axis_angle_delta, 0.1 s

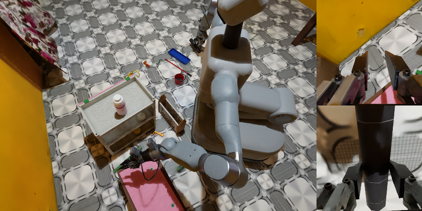R 89 -810 75, 13 -22 -97, 85 53 0, 36. L 443 545 353, 82 39 -41, 17 -86 -49, 23. Camera 208 707 1366, 9 -49 -87, -98 -18 0

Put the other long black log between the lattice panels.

right position: 0.3 0.0 0.1; rotation: -0.24 -0.96 0.11 0.3; gripper: 0.0
left position: 0.0 0.0 0.0; rotation: 0.86 -0.45 0.23 0.1; gripper: 2.4
